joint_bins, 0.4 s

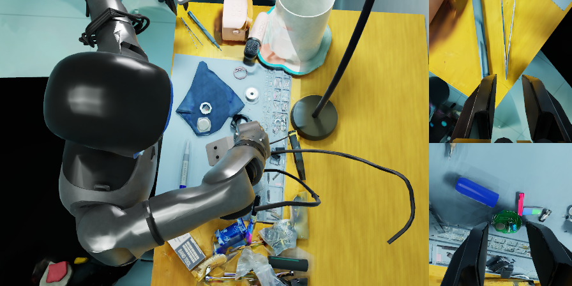R joints -115 3 127 27 10 -21 36, 233 70 14, 8 2 -100, -26 97 0, 33. L joints 44 77 24 49 -30 -42 -73, 45 417 50, 20 -29 -94, -82 -57 0, 22. Camera 165 -155 915, -2 27 -96, 100 6 0

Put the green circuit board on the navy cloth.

127 129 128 128 129 128 128 82 128 128 128 128 128 128 128 72
